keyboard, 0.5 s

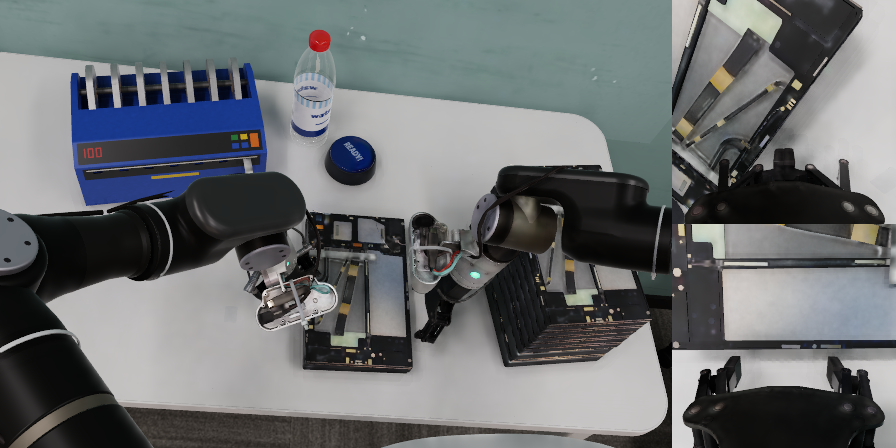R 247 895 423, -20 98 1, 1 -1 100, 70. L 58 899 444, 24 96 17, -79 29 -54, 0. Camera 932, 11 84 53, 99 -13 0

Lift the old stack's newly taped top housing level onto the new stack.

R> a15 r6 L> d14 r7
